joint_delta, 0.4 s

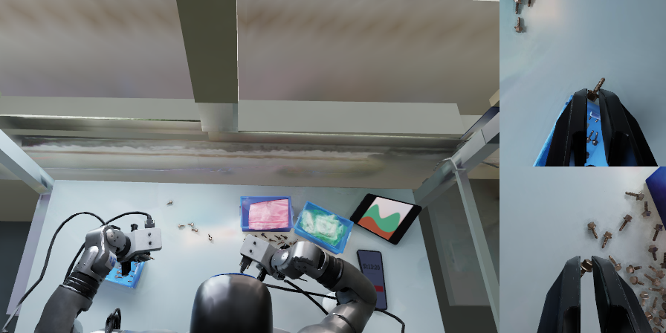R joints -50 -42 33 -31 81 87 -19, 212 -49 72, 18 38 -91, 90 -43 0, 9. L joints -23 94 -17 -14 -26 27 -69, 220 230 108, 3 -34 -94, -98 -19 4, 9. Camera 1 -7 1031, 45 -1 -89, 1 -100 2

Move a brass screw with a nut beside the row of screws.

R360592710608306389694491 L653570551639408373561491
